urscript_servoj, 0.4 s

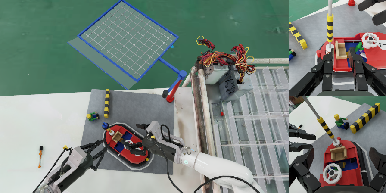R joints 82 -68 -71 31 -39 -49 12, 558 66 151, 36 81 -47, 76 -54 -35, 98. L joints -60 39 65 -74 21 19 15, 513 165 133, 65 -57 -51, -62 -78 8, 27. Camera 447 23 918, 34 -3 -94, 3 -100 4
servoj([1.4233, -1.1830, -1.2322, 0.5397, -0.6815, -0.8497, 0.2054]) # right
rq_move(4) # right
servoj([-1.0440, 0.6877, 1.1333, -1.2917, 0.3682, 0.3375, 0.2614]) # left
rq_move(185) # left

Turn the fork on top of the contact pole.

servoj([-1.7183, 0.5102, 1.6137, -1.3373, 0.5703, 0.6797, -0.3136]) # left
rq_move(168) # left
